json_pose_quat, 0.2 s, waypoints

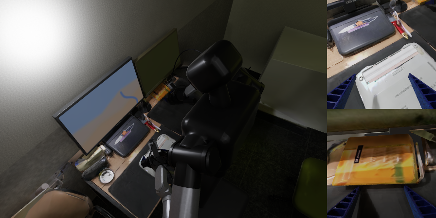R 483 -340 17, 82 -5 -56, -6 -100 0, 82. L 242 142 127, 68 -39 -62, -50 -87 0, 102. Camera -100 503 1153, 37 -50 -79, -81 -59 -1
{"right": {"position": [0.483, -0.340, 0.017], "rotation": [0.015, 0.884, -0.028, 0.467], "gripper": 0.082}, "left": {"position": [0.242, 0.142, 0.127], "rotation": [0.111, 0.870, -0.233, 0.421], "gripper": 0.102}}

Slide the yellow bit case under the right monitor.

{"right": {"position": [0.495, -0.343, 0.018], "rotation": [0.007, 0.882, -0.017, 0.470], "gripper": 0.083}, "left": {"position": [0.242, 0.142, 0.126], "rotation": [0.114, 0.868, -0.236, 0.423], "gripper": 0.103}}
